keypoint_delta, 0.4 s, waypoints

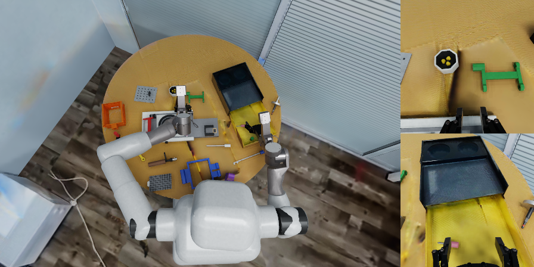R 278 1130 430, -13 61 78, 98 -1 17, 70. L -90 1152 535, -3 73 69, 100 0 4, 27. Camera 1227, 0 95 31, 100 0 0

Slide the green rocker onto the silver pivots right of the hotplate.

L516518512504500501495499501
